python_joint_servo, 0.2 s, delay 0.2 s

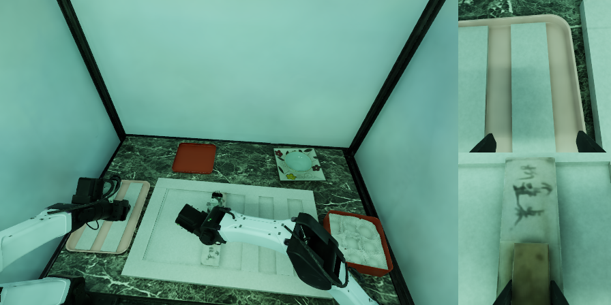R joints 70 135 108 -47 34 65, 277 40 54, 60 0 -80, -3 -100 -2, 29. L joints -1 70 30 -15 0 1, 298 393 70, 58 -1 -81, -3 -100 0, 72. Camera -111 -31 817, 69 5 -72, 8 -100 1
right.servo_j([1.227, 2.357, 1.883, -0.814, 0.594, 1.132])
right.gripper.move(0.029)
left.servo_j([-0.020, 1.218, 0.529, -0.257, -0.002, 0.014])
left.gripper.move(0.072)

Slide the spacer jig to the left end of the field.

right.servo_j([1.232, 2.380, 1.861, -0.803, 0.618, 1.141])
right.gripper.move(0.018)
left.servo_j([-0.005, 1.194, 0.565, -0.243, -0.004, 0.002])
